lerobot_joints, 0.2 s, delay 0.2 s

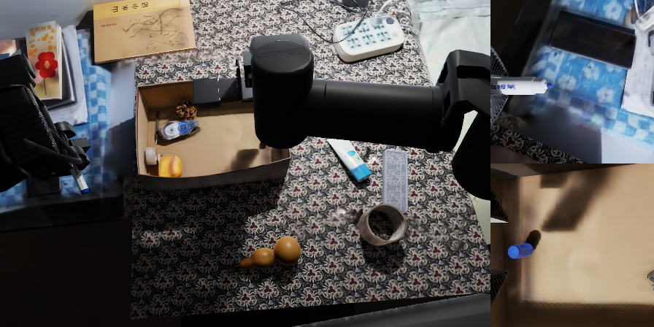R joints -76 -9 93 -82 -5 74 64, 485 5 100, 5 -4 -100, 100 1 5, 43. L joints -50 76 -56 -116 151 29 86, 389 363 187, 15 19 -97, 41 -91 -12, 15. Camera 156 72 842, 31 -2 -95, -7 -100 0
{"right_j1.pos": -75.9, "right_j2.pos": -8.8, "right_j3.pos": 92.6, "right_j4.pos": -82.4, "right_j5.pos": -5.4, "right_j6.pos": 74.5, "right_j7.pos": 63.6, "right_grip.pos": 39, "left_j1.pos": -50.2, "left_j2.pos": 75.8, "left_j3.pos": -55.7, "left_j4.pos": -116.0, "left_j5.pos": 151.2, "left_j6.pos": 29.2, "left_j7.pos": 86.1, "left_grip.pos": 14}

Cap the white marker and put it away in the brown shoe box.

{"right_j1.pos": -75.2, "right_j2.pos": -8.6, "right_j3.pos": 92.8, "right_j4.pos": -81.5, "right_j5.pos": -5.2, "right_j6.pos": 73.7, "right_j7.pos": 63.2, "right_grip.pos": 40, "left_j1.pos": -50.2, "left_j2.pos": 75.8, "left_j3.pos": -55.7, "left_j4.pos": -116.0, "left_j5.pos": 151.2, "left_j6.pos": 29.2, "left_j7.pos": 86.1, "left_grip.pos": 0}
